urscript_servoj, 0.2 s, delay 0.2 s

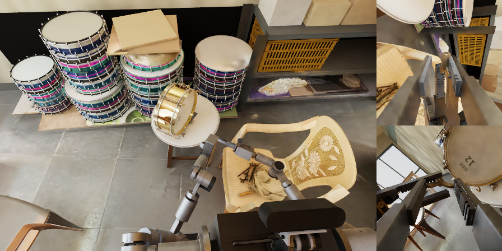R joints 123 -89 -112 -60 101 39 -42, 534 15 370, 54 84 -1, 57 -37 -74, 31. L joints -93 -112 134 -110 23 64 -95, 538 39 368, 77 -45 -45, 39 -24 89, 21. Camera -46 230 1328, 58 -4 -81, -7 -100 1
servoj([2.1395, -1.5601, -1.9570, -1.0452, 1.7708, 0.6740, -0.7289]) # right
rq_move(169) # right
servoj([-1.6253, -1.9594, 2.3395, -1.9138, 0.4033, 1.1137, -1.6537]) # left
rq_move(198) # left

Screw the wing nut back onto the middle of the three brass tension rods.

servoj([2.1390, -1.5609, -1.9590, -1.0436, 1.7713, 0.6779, -0.7331]) # right
rq_move(255) # right
servoj([-1.6125, -1.9499, 2.3562, -1.9706, 0.4039, 1.1518, -1.6439]) # left
rq_move(194) # left
